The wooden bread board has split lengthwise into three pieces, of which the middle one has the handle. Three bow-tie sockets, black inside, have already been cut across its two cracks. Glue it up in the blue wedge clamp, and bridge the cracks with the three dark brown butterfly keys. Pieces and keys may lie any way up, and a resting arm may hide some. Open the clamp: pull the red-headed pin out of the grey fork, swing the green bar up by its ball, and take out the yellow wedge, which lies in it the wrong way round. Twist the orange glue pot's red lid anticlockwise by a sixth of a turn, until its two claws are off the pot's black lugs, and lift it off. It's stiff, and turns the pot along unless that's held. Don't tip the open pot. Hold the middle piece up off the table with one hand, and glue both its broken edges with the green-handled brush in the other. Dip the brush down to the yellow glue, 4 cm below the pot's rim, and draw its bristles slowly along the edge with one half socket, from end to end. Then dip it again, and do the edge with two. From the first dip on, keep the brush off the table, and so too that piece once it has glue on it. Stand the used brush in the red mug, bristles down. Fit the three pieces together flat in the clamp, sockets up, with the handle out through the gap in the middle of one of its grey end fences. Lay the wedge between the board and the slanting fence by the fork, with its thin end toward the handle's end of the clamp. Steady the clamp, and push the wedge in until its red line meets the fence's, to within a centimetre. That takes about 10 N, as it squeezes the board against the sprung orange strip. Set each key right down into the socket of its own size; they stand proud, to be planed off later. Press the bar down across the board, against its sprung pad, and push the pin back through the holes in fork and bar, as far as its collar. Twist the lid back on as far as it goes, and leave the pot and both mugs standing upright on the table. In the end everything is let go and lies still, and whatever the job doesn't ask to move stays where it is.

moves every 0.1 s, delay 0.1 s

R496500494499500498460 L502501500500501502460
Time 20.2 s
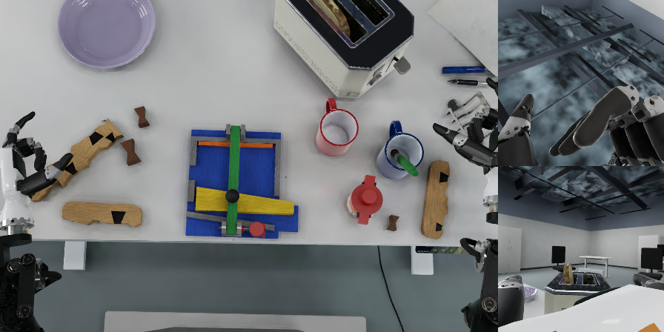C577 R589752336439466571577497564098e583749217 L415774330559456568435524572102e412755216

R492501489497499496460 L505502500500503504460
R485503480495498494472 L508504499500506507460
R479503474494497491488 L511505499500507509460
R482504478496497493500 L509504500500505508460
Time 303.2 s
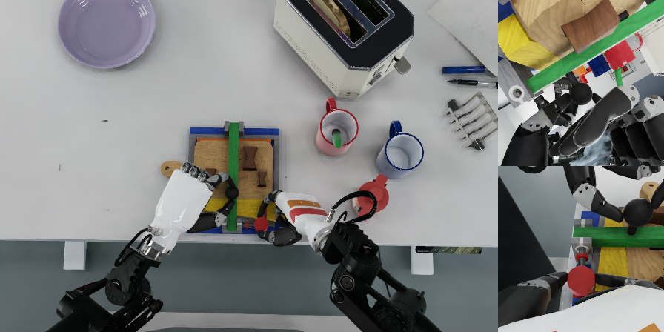C577 R506800293420560490495509599025e583748225 L493791307593533514505449586024e413753231

R493499500 L501506497
R494499499 L501506496
R500500500500500500490 L501506496
R500500500 L501506496
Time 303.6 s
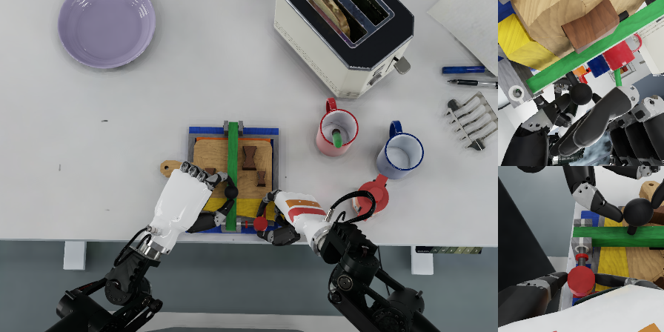C577 R505800294421560491495509599025e582748226 L493791307593533514505449586024e412753231

R504500500 L502506496
R504500500 L502506496
R503500500 L501506496
L501506496
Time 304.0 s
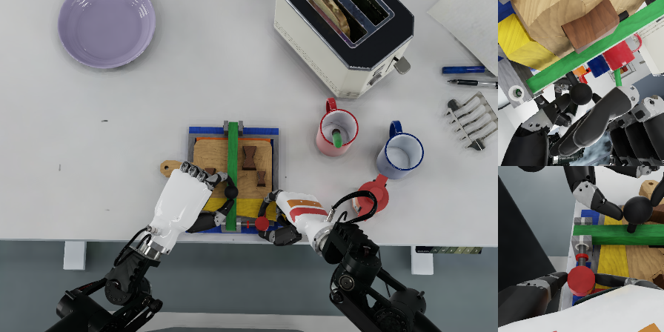C577 R506800294421560491495509599025e583748225 L493791307593533514505449586024e413753231

L502506496
L502506496
L501506496
L501507496
L502509496
R499500500 L501509496
R500500500 L500500500500500500490
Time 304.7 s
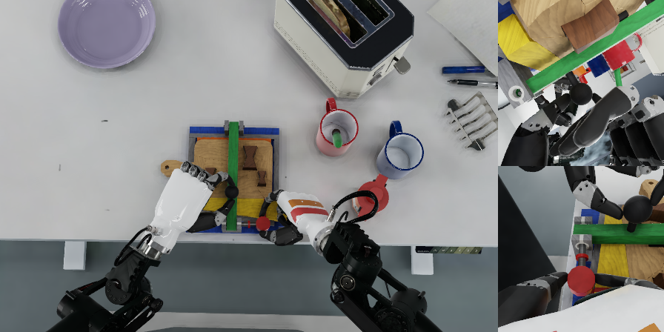C577 R507800294421560491495509599025e583747225 L493790307594532514505448585024e413753231

hold
hold
hold
hold
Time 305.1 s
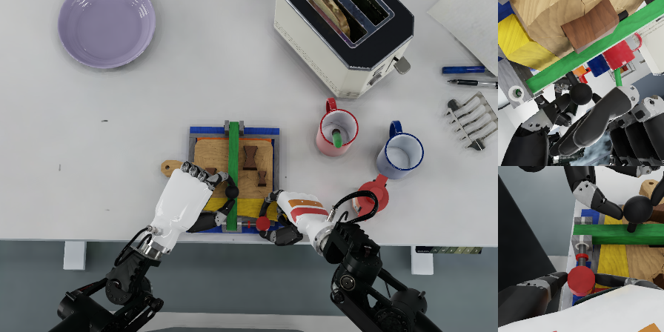C577 R507800294421560491495509599025e583747225 L493790307594532514505448585024e413754230

L500502500
L500503500
L500503500
L500503500
R499500500 L500503500
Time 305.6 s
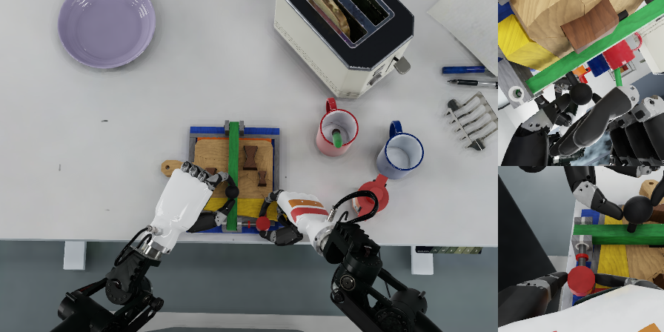C577 R507800294421560491495509599025e583747225 L493790307594532514505448585024e414754230

L500503500
R497499499 L500503500
R496499499 L500503500e504503494
R494499499 L500502499e505503493
